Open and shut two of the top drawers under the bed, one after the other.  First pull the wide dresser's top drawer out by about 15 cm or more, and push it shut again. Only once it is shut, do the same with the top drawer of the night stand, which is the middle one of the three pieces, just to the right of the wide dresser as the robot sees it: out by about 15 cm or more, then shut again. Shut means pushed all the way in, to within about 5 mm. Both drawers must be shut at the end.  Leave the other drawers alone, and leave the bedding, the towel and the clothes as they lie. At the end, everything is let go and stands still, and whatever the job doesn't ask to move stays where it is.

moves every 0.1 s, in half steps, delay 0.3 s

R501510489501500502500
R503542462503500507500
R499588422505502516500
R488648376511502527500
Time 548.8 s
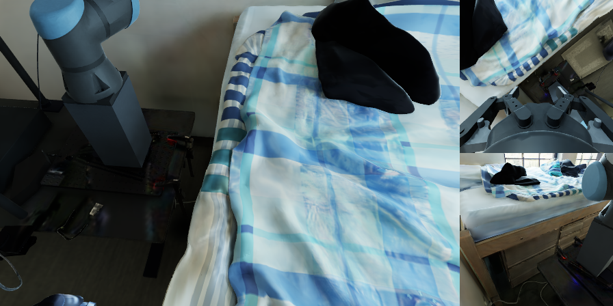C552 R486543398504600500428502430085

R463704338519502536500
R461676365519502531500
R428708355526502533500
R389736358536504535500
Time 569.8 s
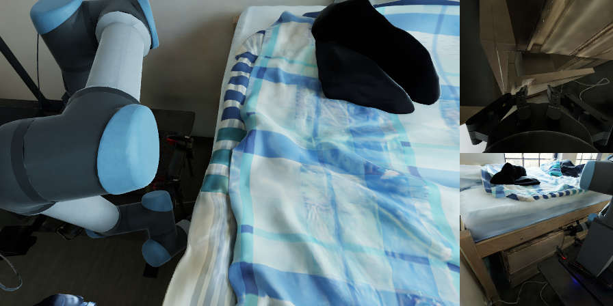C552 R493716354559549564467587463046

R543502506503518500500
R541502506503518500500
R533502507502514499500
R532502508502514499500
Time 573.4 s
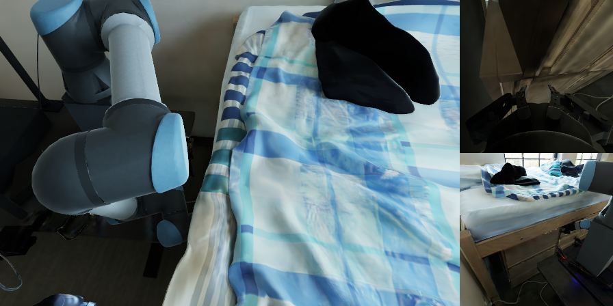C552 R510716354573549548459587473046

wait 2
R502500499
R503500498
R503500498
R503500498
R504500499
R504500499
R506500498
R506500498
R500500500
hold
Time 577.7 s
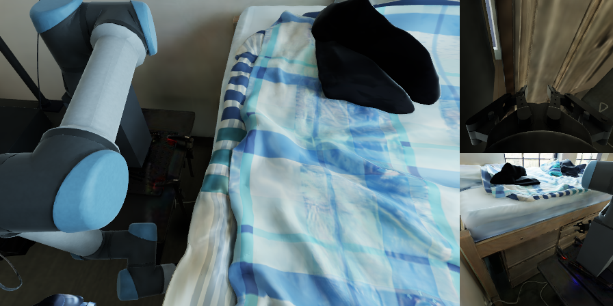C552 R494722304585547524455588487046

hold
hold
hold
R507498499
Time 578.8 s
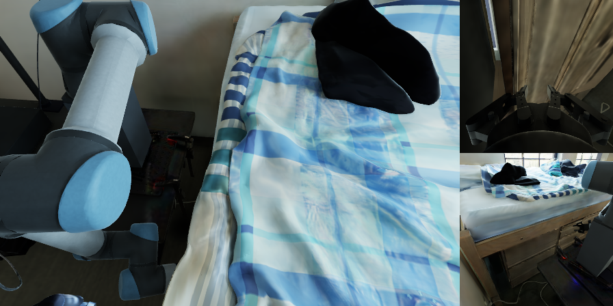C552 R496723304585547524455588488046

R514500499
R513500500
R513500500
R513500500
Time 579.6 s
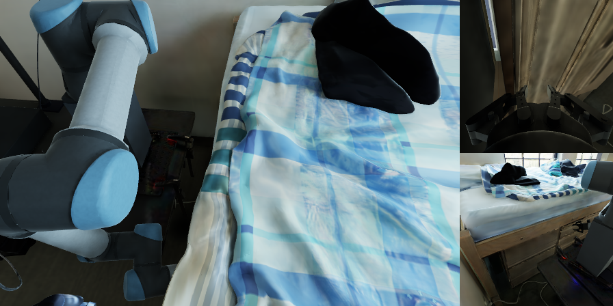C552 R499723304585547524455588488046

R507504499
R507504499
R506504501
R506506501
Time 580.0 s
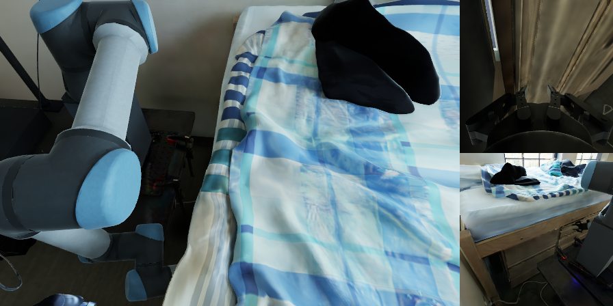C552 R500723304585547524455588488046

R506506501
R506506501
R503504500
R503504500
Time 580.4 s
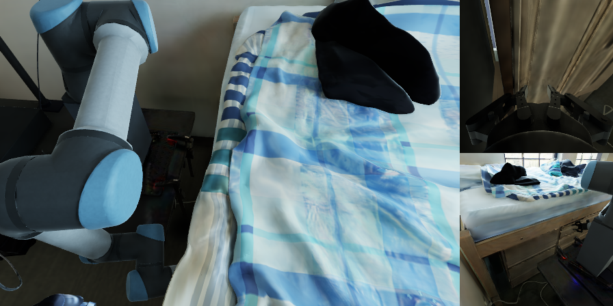C552 R500724304585547524455588488046

R501504502
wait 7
R499506506
R498508507500498503500
R492508509
R485508510
R473508511
R463506512
R454506513
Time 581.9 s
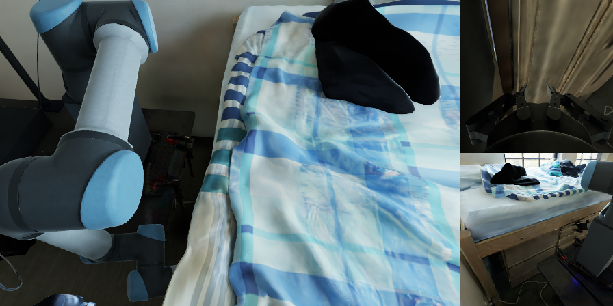C552 R500724304585546523455589488046

R450506514
R447506514
R447506514
R450506514
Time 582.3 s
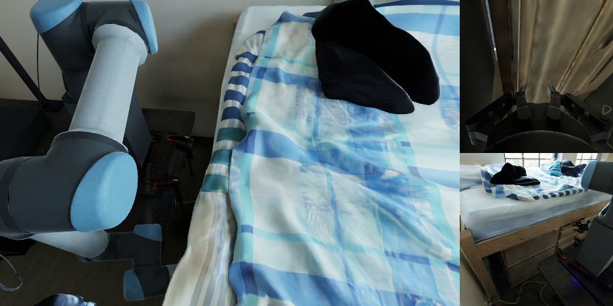C552 R496724304585546523455589488046

R447506514
R447506514
R447506514
R447504514
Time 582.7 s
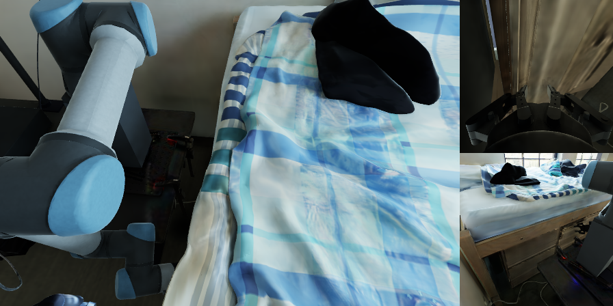C552 R491724305585546523455589488046

R446504515
R444504514
R447504514
R449504513
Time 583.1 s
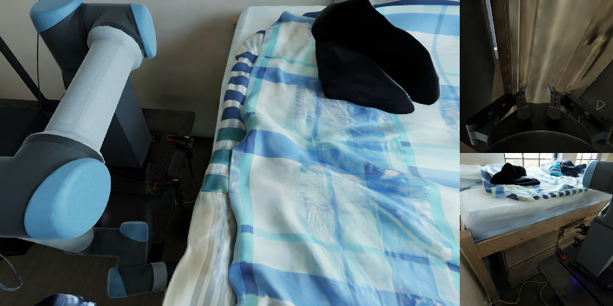C552 R485724306585546523455589488046

R449504513
R449504513
R446504512
R446504512
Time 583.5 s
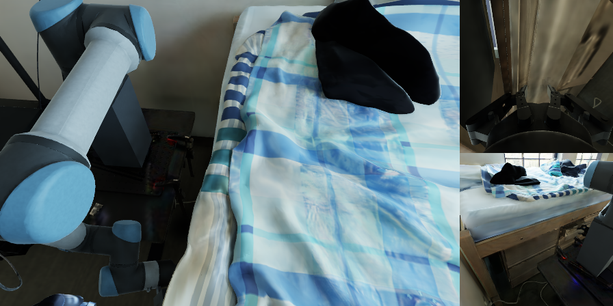C552 R479724307585547523455589488046

R448504511
R450504512
R459504510
R462504510
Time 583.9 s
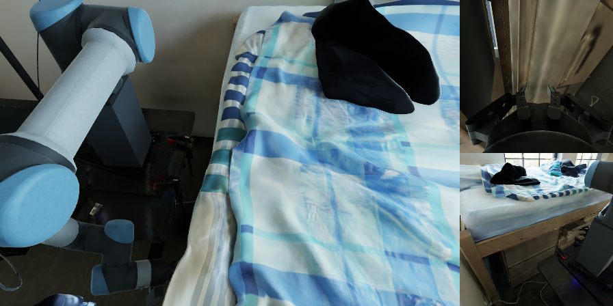C552 R473724307585546523455589488046

R465504510
R466504509
R466504509
R468504508
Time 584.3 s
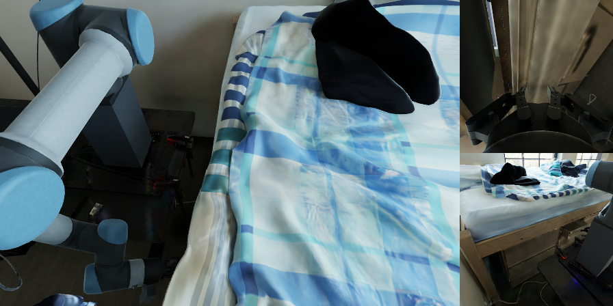C552 R469724308585546523455589488046

R471502508
R472502507
R475502507
R477502506
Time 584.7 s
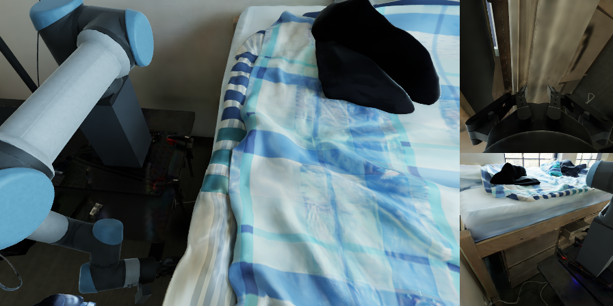C552 R465724309585546523455589488046

R478502507
R479502506
R482502507
R484502505
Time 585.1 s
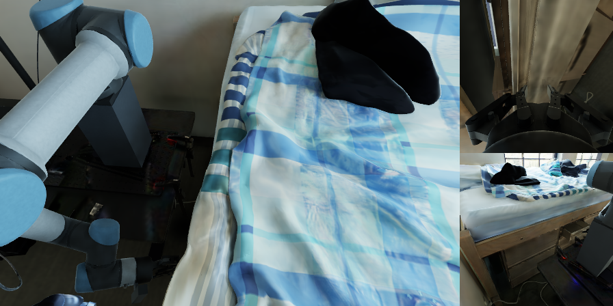C552 R463724309585547523455588488046

R485502504
R487502506
R487502506
R487502506
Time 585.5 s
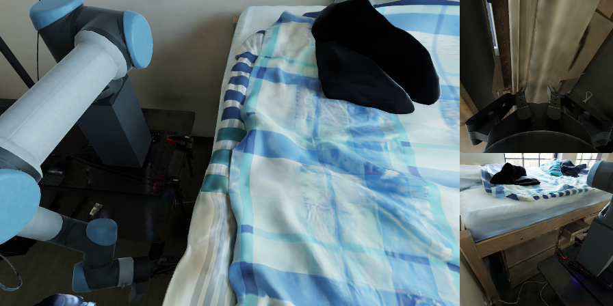C552 R462724309585547523455588488046

R487502506
R488502504
R488502504
R488502504
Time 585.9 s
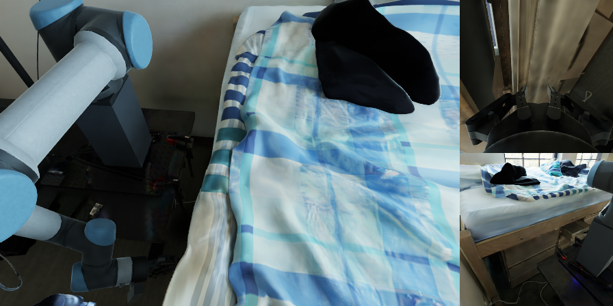C552 R460724309585547523455588488046

R488502504
R487502506
R488502504
R491502505
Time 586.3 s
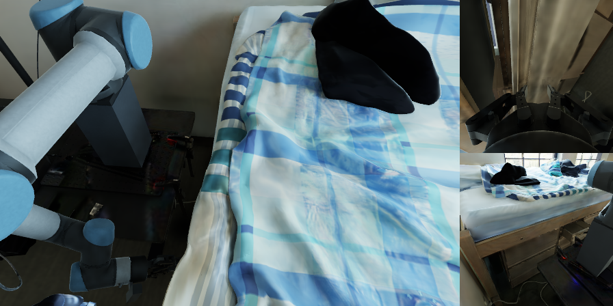C552 R460724309585547523455588488046

R493502503
R493502503
R495502504
R500500500500500500500
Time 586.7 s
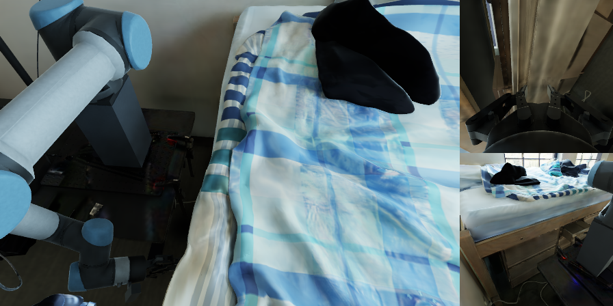C552 R459724309585547523455588488046

hold
R500498500
R500496500
R498496501
R498494501
R498494501
R498494501
R497494500
R498496497
R498496497
R498496497
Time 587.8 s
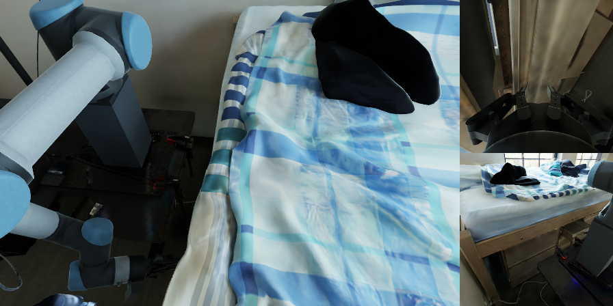C552 R459724310585546524455589489046

R498496497
R498496497
hold
hold
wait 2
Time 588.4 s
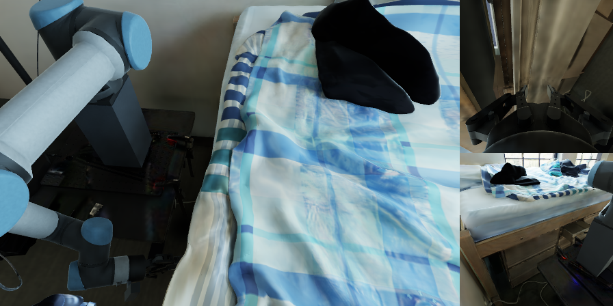C552 R459723310585547523455588488046

hold
R513502500
R524502498
R536502497
R545502495
R549502494
R552504494500498500500
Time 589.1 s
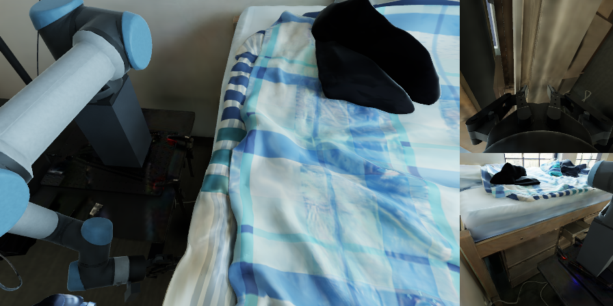C552 R460723309585547523455588488046

R553504496
R543504496
R544504498
R546504497
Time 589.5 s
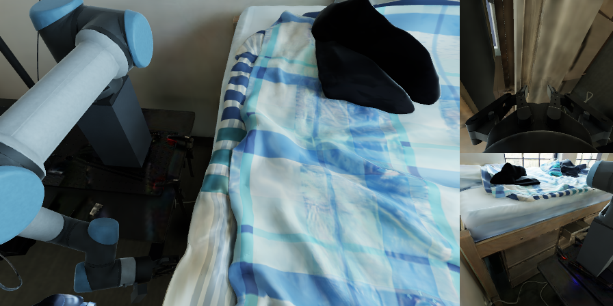C552 R465723308585547524455588488046

R549504497
R550504496
R553504496
R553504496
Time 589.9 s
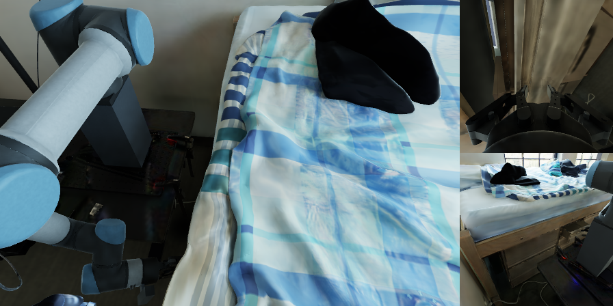C552 R470723308585547524455588487046

R553504496
R544504498
R544504498
R544504498
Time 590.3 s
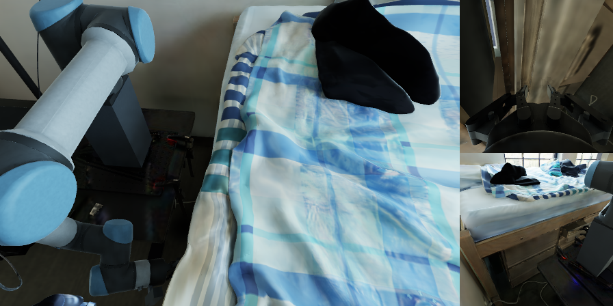C552 R476723307585547524455588487046

R547504498
R550504496
R552504497
R553504496
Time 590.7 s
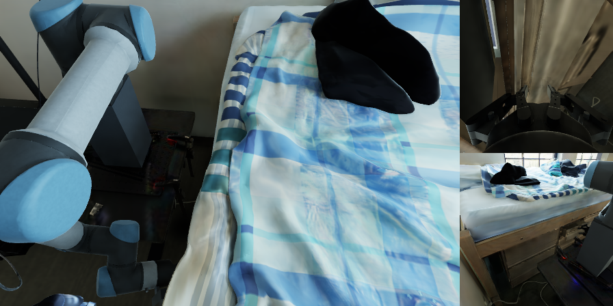C552 R481723306585547524455588487046

R552504497
R544504498
R540504499
R537504498
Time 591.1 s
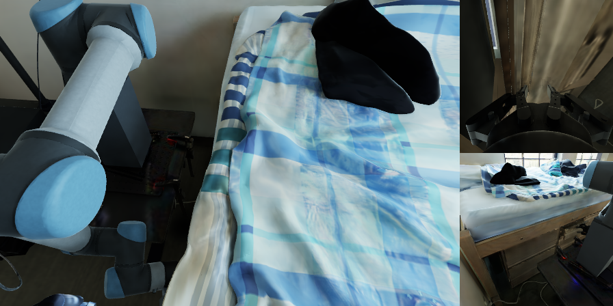C552 R487723305585547524455588487046

R536504500
R536504500
R533504499
R530504499
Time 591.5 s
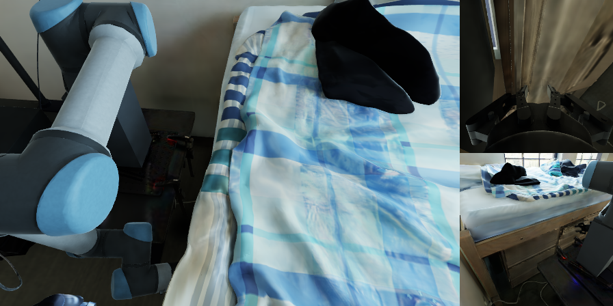C552 R491723305585547524455588487046

R527504502
R524504501
R522504503
R520504502
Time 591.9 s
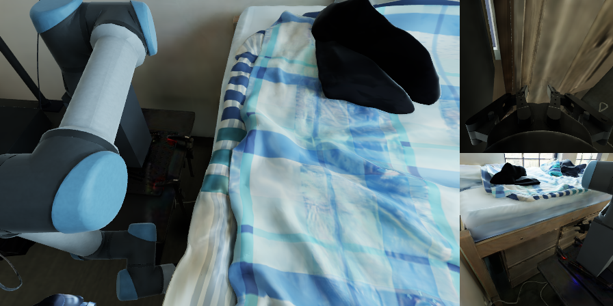C552 R494723304585547524455588487046

R520504502
R518504503
R517504502
R515504503
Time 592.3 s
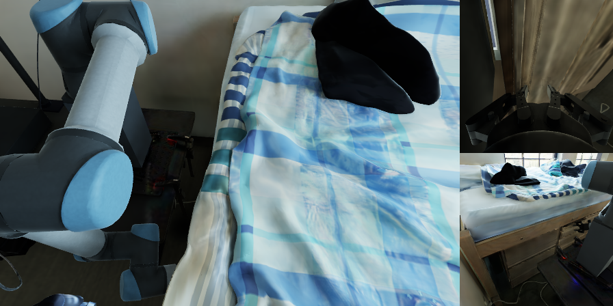C552 R496723304585547524455588487046

R515504503
R512504503
R512504503
R512504503
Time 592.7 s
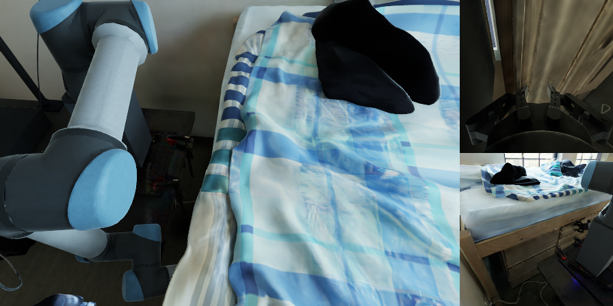C552 R498723304585547524455588487046

R512504503
R512504503
R512504503
R512504503
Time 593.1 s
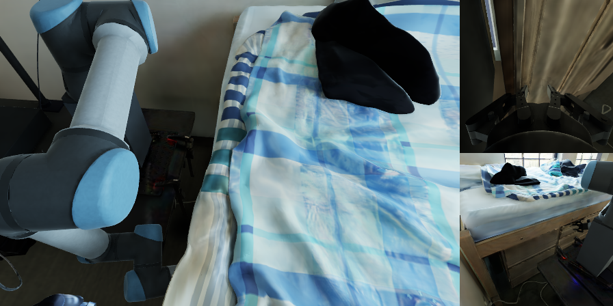C552 R499723303585547524455588487046

R512504503
R511504504
R510504503
R508504504
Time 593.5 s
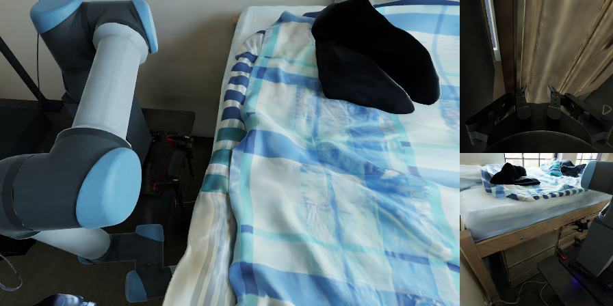C552 R500723303585547524455588487046

R505504503
R504502505
R504502505
R504502505
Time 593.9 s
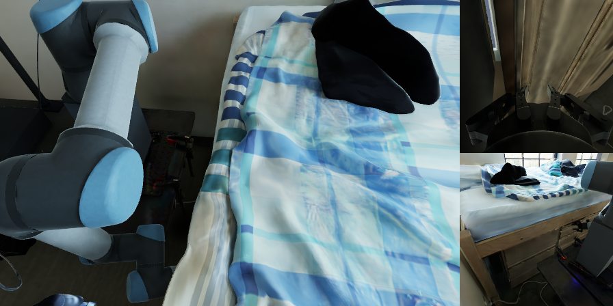C552 R501723303585547524455588487046

R504502505
R502502503
R502502503
hold
R504502502
hold
hold
R500500500
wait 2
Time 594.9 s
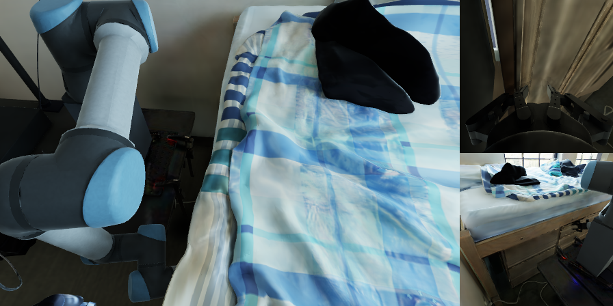C552 R502723304585547524455588488046

hold
R474500500
R427498505
R405494509
R414494507
R437492504
R461492503
R479494499
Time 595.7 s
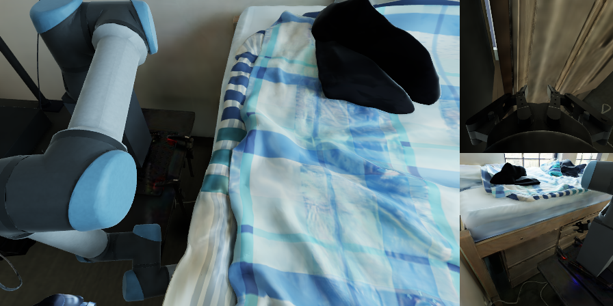C552 R493723305585547524455588488046

R488494497
R492496496
R495496497
R498496497
